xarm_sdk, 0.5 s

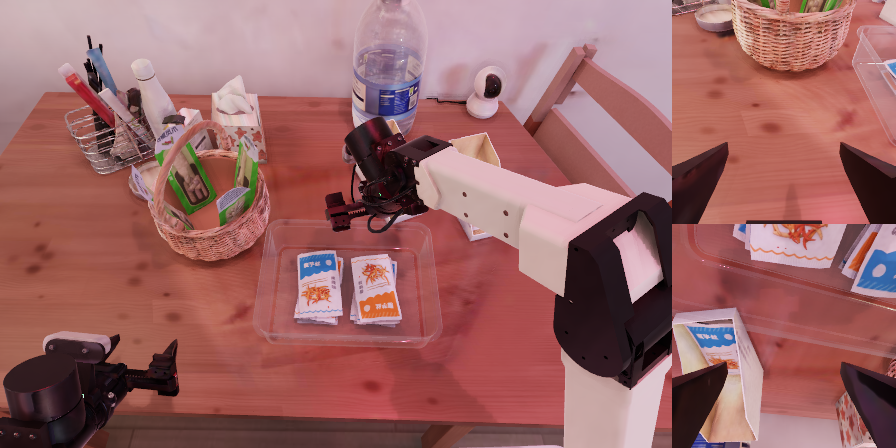R 432 -71 114, 44 11 -89, -24 97 0, 86. L 216 271 91, 81 -14 -57, -13 -99 6, 88. Camera -20 0 696, 59 -2 -80, -3 -100 0
right.set_servo_cartesian([431.8, -70.9, 114.1, -179.9, 27.2, -166.3])
right.set_gripper_position(833)
left.set_servo_cartesian([216.2, 271.0, 91.3, 174.0, -55.3, -2.7])
left.set_gripper_position(850)

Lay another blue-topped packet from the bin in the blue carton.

right.set_servo_cartesian([382.9, -23.7, 98.7, -179.8, 27.2, -172.1])
right.set_gripper_position(836)
